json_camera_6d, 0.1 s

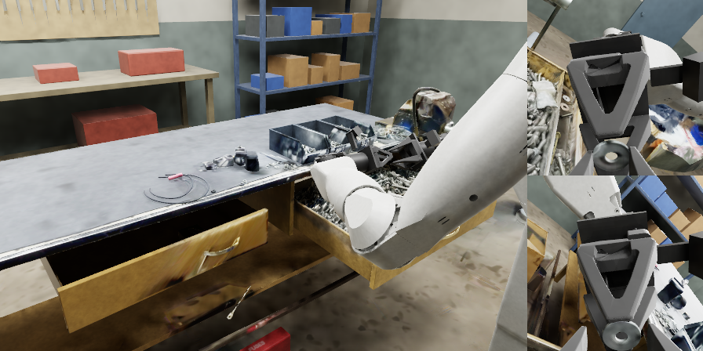R 384 -56 1167, -90 18 -40, -32 -89 32, 36. L 365 -53 1159, 91 -17 39, 34 -28 -90, 21. Camera 479, 0 -92 -40
{"right": {"position": [0.384, -0.056, 1.167], "rotation": [0.297, -0.411, -0.862, -0.318, -0.894, 0.317], "gripper": 0.036}, "left": {"position": [0.365, -0.053, 1.159], "rotation": [-0.257, -0.946, 0.197, 0.336, -0.278, -0.900], "gripper": 0.021}}

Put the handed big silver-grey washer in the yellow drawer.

{"right": {"position": [0.381, -0.056, 1.166], "rotation": [0.298, -0.413, -0.861, -0.307, -0.895, 0.323], "gripper": 0.031}, "left": {"position": [0.365, -0.053, 1.159], "rotation": [-0.258, -0.946, 0.196, 0.337, -0.278, -0.899], "gripper": 0.015}}
